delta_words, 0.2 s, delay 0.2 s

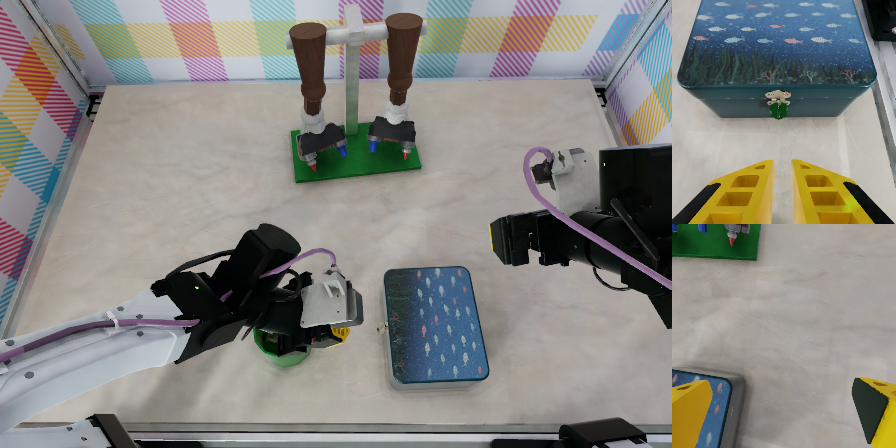R 258 513 284, -13 78 61, 98 0 21, 93. L -7 616 179, 74 67 1, 3 -2 -100, 11. Camera 701, -2 87 49, 100 2 0

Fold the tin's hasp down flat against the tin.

R right 21 up 9 away 10 tipaway 5 cw 7 tipleft 1 open 1 L right 4 down 1 away 7 ccw 1 tipright 1 close 1
